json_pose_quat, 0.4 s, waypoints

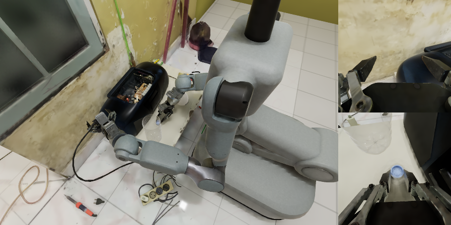R 315 115 18, 23 62 -75, 96 -26 9, 30. L 540 331 230, 93 -27 -26, -28 -96 -2, 101. Camera 7 528 921, 26 -47 -84, -87 -48 0
{"right": {"position": [0.315, 0.115, 0.018], "rotation": [0.181, -0.732, -0.582, -0.304], "gripper": 0.030}, "left": {"position": [0.540, 0.331, 0.230], "rotation": [0.079, 0.783, -0.117, 0.605], "gripper": 0.101}}

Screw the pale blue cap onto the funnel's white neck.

{"right": {"position": [0.309, 0.110, 0.046], "rotation": [0.189, -0.728, -0.582, -0.309], "gripper": 0.015}, "left": {"position": [0.526, 0.316, 0.241], "rotation": [0.131, 0.784, -0.121, 0.595], "gripper": 0.062}}
